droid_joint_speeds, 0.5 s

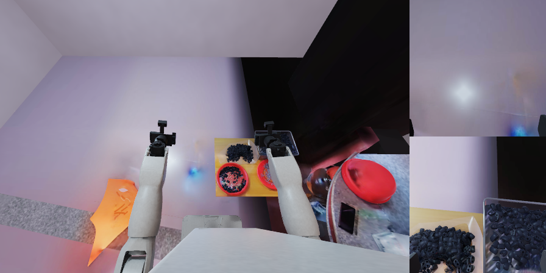R joints 6 -10 1 96 0 -40 -1, 590 -291 422, 77 -10 -63, 2 -98 18, 89. L joints -7 8 1 -98 -1 41 -1, 588 293 433, 77 10 -63, 1 -99 -16, 89. Torso joints -118. Base. Camera 161 59 1157, 49 0 -87, 0 -100 0

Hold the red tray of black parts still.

[0.00, 0.00, 0.00, 0.00, 0.00, 0.00, 0.00, 0.01, 0.00, 0.00, 0.00, 0.00, 0.00, 0.00, 0.00, 0.01, -0.069, 0.000, 0.000, 0.000]
